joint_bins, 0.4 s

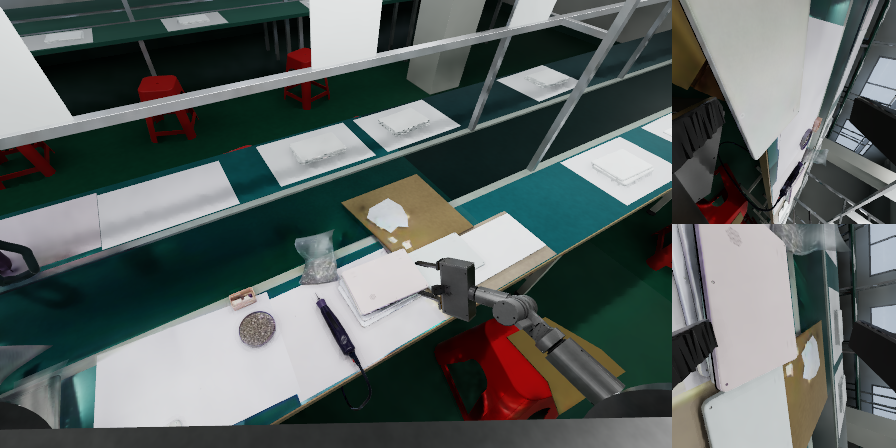R joints 101 -58 -109 -80 -123 -32 72, 592 -302 148, 59 62 -51, 56 14 82, 96. L joints 145 108 -84 -63 -28 -58 -74, -3 454 87, 83 12 -54, 49 30 82, 96. Torso joints 252. Base. Camera 60 -2 1017, 66 -3 -75, -2 -100 2

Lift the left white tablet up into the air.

128 128 128 128 128 128 128 255 115 119 140 149 110 114 128 254 128 128 128 128
